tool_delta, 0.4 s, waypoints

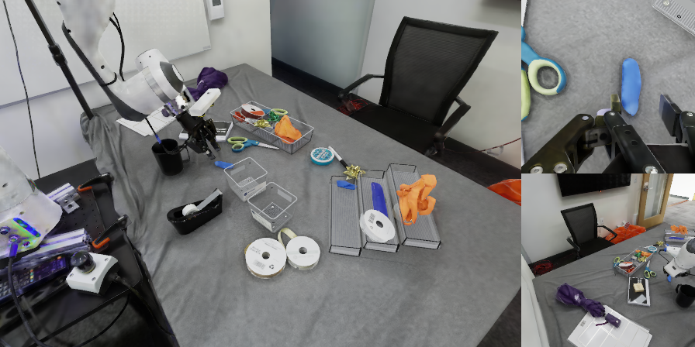R -186 561 729, 42 90 -13, -32 1 -95, 42. Camera 624, -4 68 74, 100 5 0

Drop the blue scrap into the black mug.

R499497550500500501499
